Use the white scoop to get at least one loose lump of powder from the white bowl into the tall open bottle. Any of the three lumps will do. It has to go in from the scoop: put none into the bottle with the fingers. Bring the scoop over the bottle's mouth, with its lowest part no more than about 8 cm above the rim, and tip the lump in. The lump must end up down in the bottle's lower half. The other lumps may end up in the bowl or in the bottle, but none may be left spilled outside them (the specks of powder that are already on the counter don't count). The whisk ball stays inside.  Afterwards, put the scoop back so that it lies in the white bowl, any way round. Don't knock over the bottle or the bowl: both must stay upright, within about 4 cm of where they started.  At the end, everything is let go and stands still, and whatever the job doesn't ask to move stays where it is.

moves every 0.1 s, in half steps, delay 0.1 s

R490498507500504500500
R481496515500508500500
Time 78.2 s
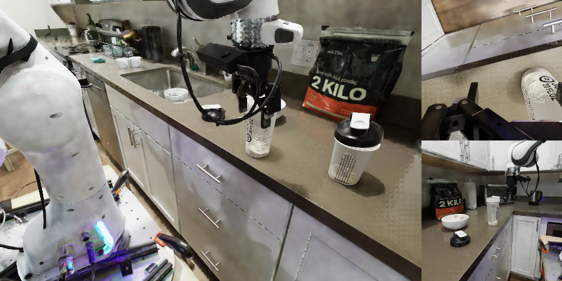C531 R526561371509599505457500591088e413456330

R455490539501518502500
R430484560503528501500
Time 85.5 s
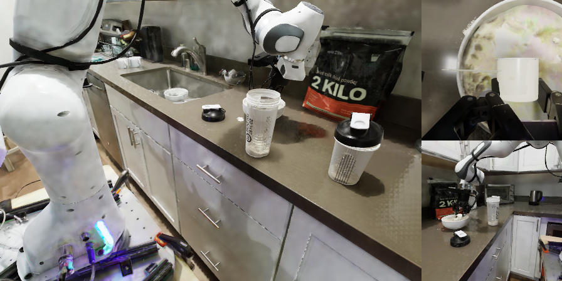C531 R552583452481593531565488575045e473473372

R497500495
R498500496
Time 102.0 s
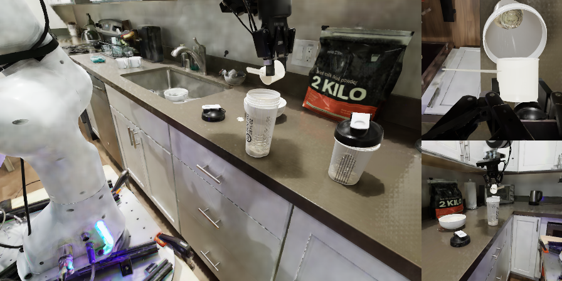C531 R541537391514597480574503567045e426454349

R505506518494494485490
R507506517499494489490
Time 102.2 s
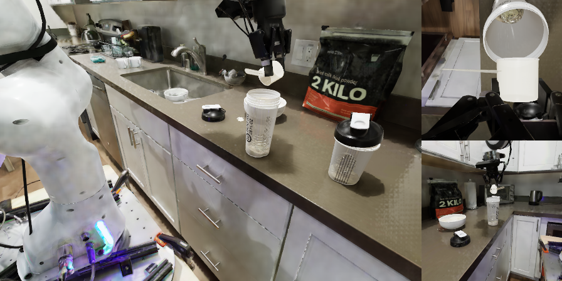C531 R540537391518595476574503567045e424454349

R509506518503494492490
R510504519503494494490
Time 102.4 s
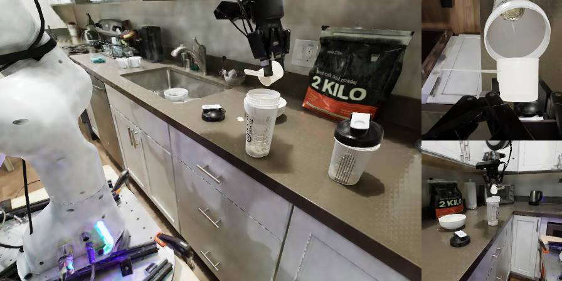C531 R540537390519595474574503567045e424454349

R508504520504494495490
R508504520504494495490
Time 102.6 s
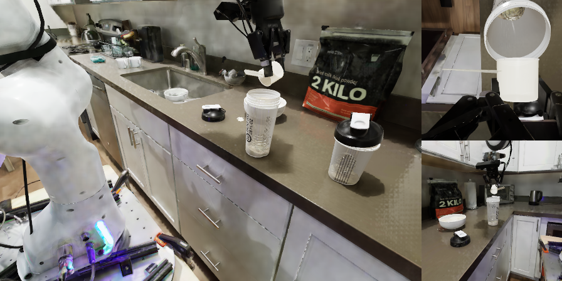C531 R540537390519595474575503567045e423454349

R508504520504492495490
R508504520504492495490
R508504520504492495490
R508504520504492495490
R508504520504492495490
R507504517503494496490
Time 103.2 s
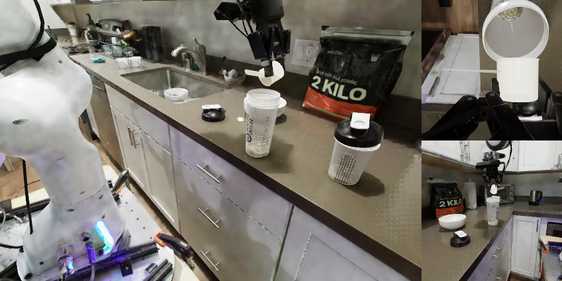C531 R541537391521595475574501567045e423454349

R502504512
R502502508
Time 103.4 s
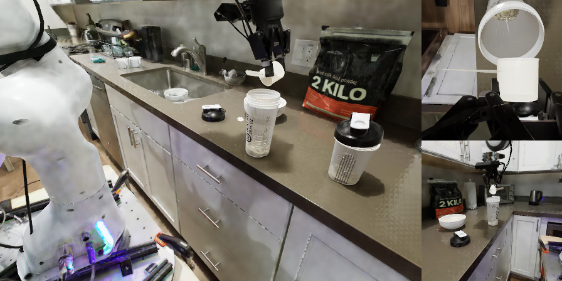C531 R541537392522595476573500568045e423454350

R500500504
hold
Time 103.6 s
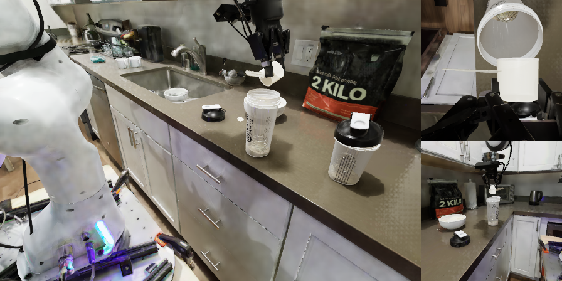C531 R541537393522595476573500568045e423454350

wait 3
R502498508505496502490
R503496514511496503490
R506496537523494508490
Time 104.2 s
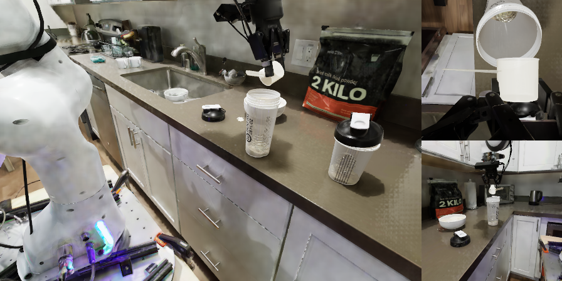C531 R541537393522595477573500569045e423454350

R509494556534494514490
R520504585542492516490
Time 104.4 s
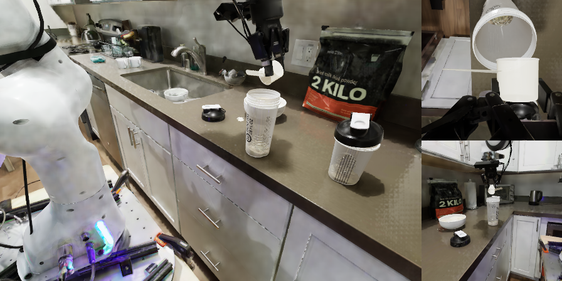C531 R541537395522596481572497570045e423454349

R530512608548492518490
R540534628547494520490
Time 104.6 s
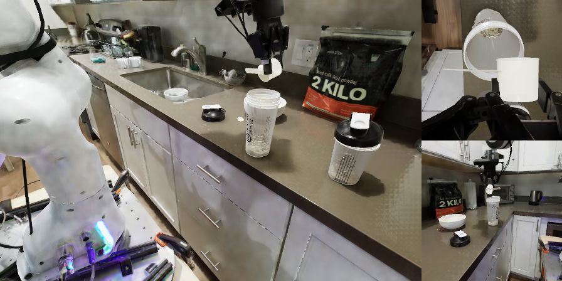C531 R541537401519598492570492571045e425454349

R547552640545496521490
R551570643542496521490
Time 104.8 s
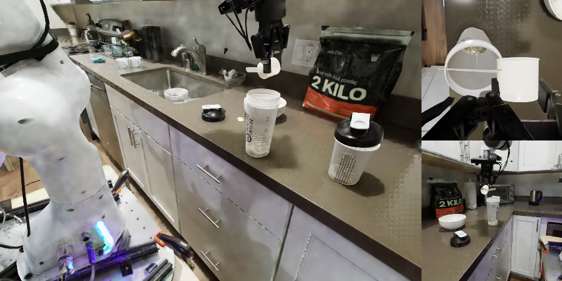C531 R543539409516599503570486571045e429454349

R551580645540498520490
R551588640534498518490
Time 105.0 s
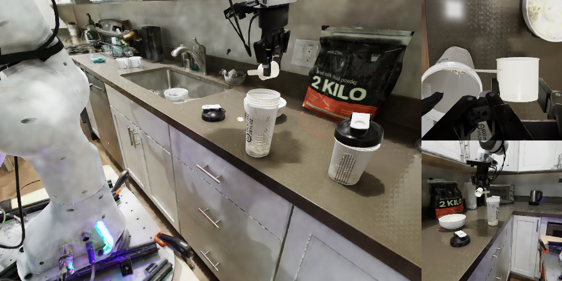C531 R546545421512598516569481569045e437455352

R548592638532500517490
R546596634532500517490
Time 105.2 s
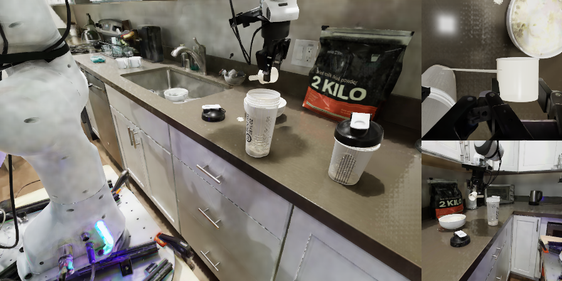C531 R548551430508597523570477568045e445456354

R542600631529500516490
R539604626527502517490
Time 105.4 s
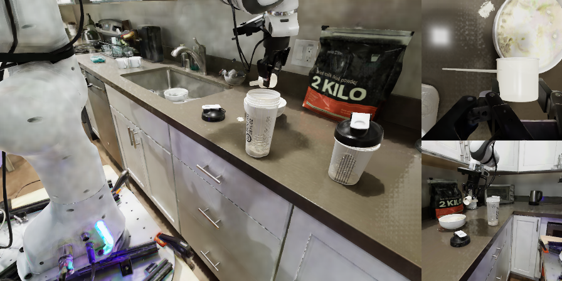C531 R551558439506595530570475566045e452458357

R536606624525502516490
R533596609521502514490
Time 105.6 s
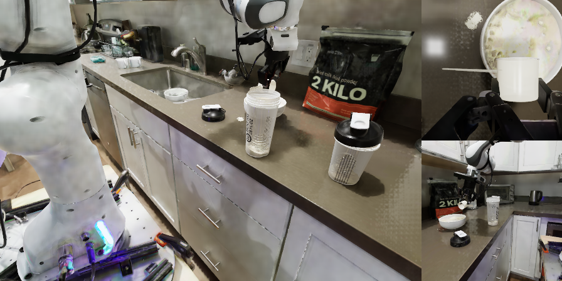C531 R552566446503594535571473565045e459461360

R531586597516502514490
R528568578511502512490
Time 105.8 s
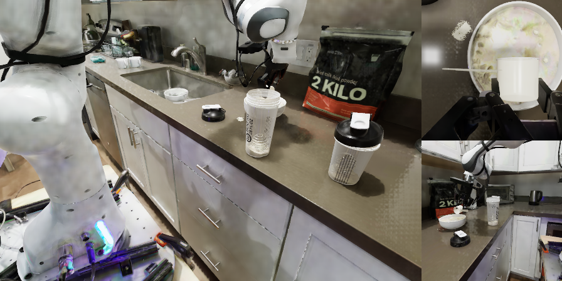C531 R553571451501593538572473564045e464464362

R525554564506502511490
R524544555505502509490
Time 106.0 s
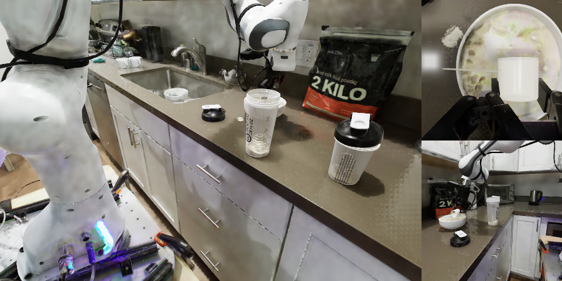C531 R554576456499592539572473564045e469467365

R521540548502502508490
R520534537501504506490
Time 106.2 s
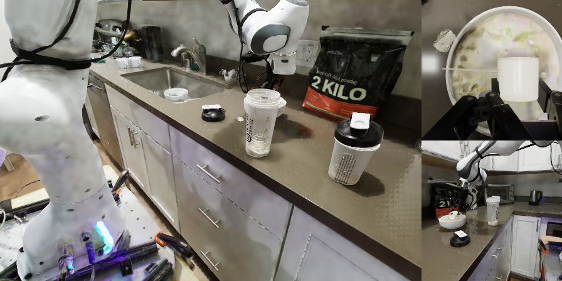C531 R555578459498592540572474564045e472470366

R518530529499504507490
R515524519498504505490
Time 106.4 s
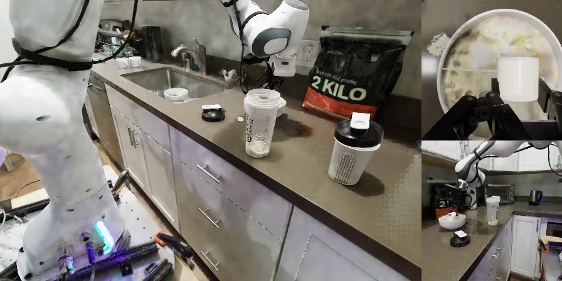C531 R556580462497591541572474564045e474471368

R514518513498504505490
R512514510498504505490
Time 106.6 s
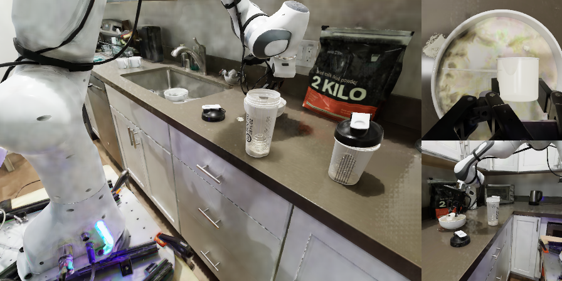C531 R556581462497591541572474564045e474472368

R510514506498506505490
R507514505498504505490
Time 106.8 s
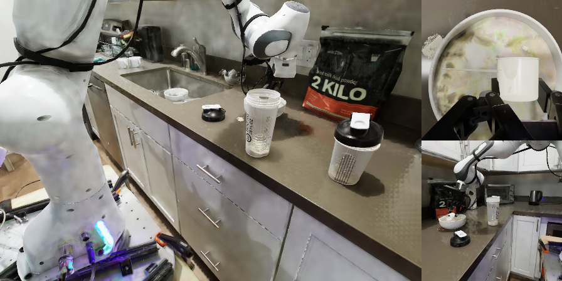C531 R556581463497591541572474564045e475472368

R507514505498504505490
R507514505497504504490
R507514505497504504490
R507514505497504504490
R507514505498504505490
R509514504498506505490
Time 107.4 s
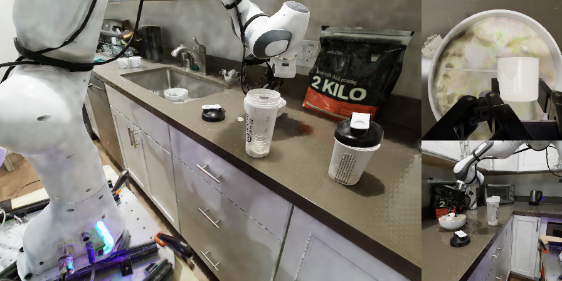C531 R556581463497591541572474564045e475472368

R506512503497504504490
R506510503497504504490
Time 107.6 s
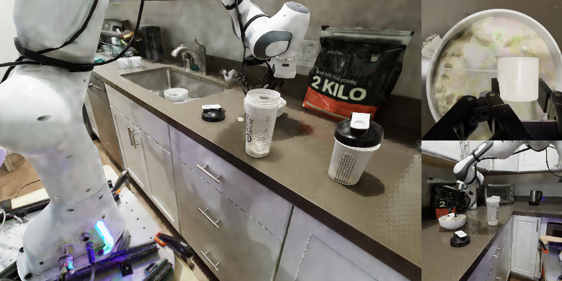C531 R557581463497591541572474564045e475473368

R504508503
R504508503
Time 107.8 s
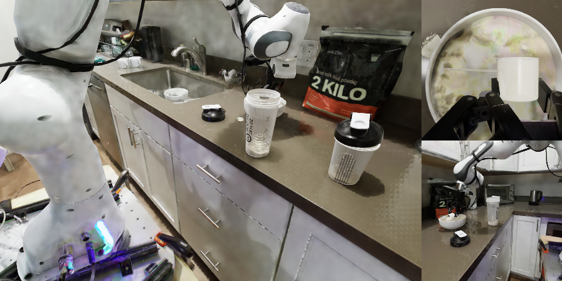C531 R557581463497591541573474564045e475473368

R505510502
R505510502
R505510502
R505508502
R505508502
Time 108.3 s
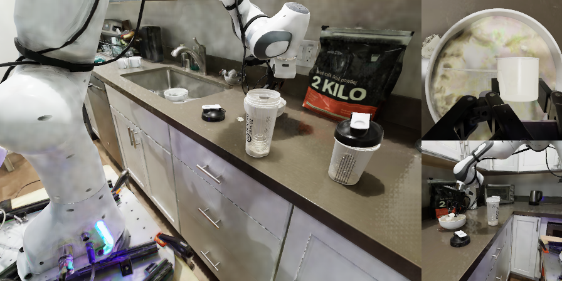C531 R557582463497591541573474564045e475473369

R504508503
R503508501
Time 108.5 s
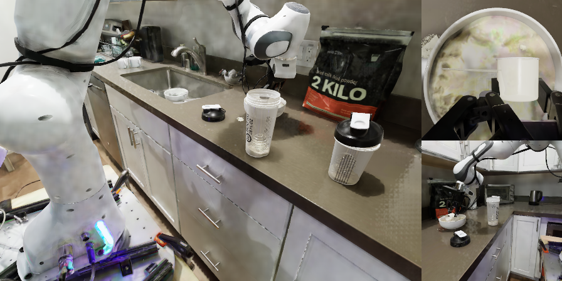C531 R557582463497591541573474563045e475473369

R500508500
R500508500
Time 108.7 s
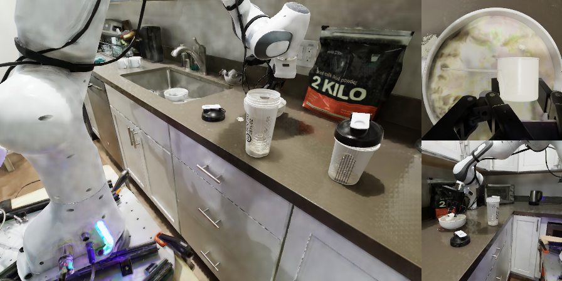C531 R557582464497591541573474563045e475473369

R499508498
R498508496
